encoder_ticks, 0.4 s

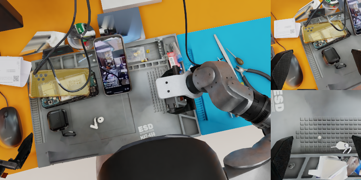R joints -23 -50 30 -35 -3 51 67, 187 -85 41, 0 50 -86, 100 -2 -1, 82. L joints 22 39 72 -48 -19 71 -81, 162 273 173, 74 -33 -59, -38 -92 4, 82. Camera 104 18 698, 17 -4 -98, -21 -98 0
1788,1475,2393,1645,2016,2628,2809,82,2301,2486,2864,1496,1836,2859,1128,82

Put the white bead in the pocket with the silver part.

1798,1481,2401,1662,2008,2608,2798,27,2301,2486,2864,1496,1836,2859,1128,82
